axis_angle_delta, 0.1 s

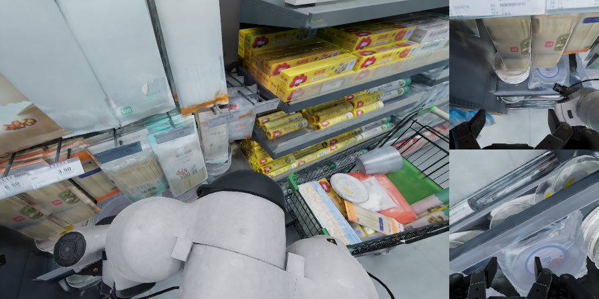R 456 178 102, 41 1 -91, 43 88 20, 56. L 353 352 407, 50 -1 -86, -2 -100 0, 89. Camera 68 -83 856, 62 -27 -74, -41 -91 -1

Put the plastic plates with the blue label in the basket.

right position: 2.4 5.8 -1.5; rotation: 0.28 -0.96 -0.02 4.8; gripper: 5.7
left gripper: 8.9
